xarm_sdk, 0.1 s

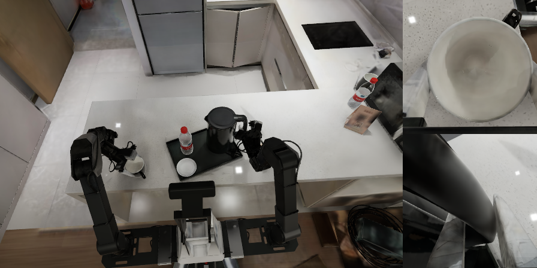R 481 -251 137, 95 5 -32, -8 -92 -39, 28. L 335 293 90, -16 -54 -83, -96 28 1, 90. Camera -107 -22 1022, 54 -1 -84, -6 -100 -2
right.set_servo_cartesian([481.4, -250.6, 136.5, -129.2, -59.6, -51.9])
right.set_gripper_position(236)
left.set_servo_cartesian([335.1, 293.2, 90.0, 179.6, -34.3, -105.8])
left.set_gripper_position(759)

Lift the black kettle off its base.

right.set_servo_cartesian([481.4, -250.6, 136.5, -129.2, -59.6, -51.8])
right.set_gripper_position(0)
left.set_servo_cartesian([336.4, 291.4, 85.5, 180.6, -34.7, -106.1])
left.set_gripper_position(412)
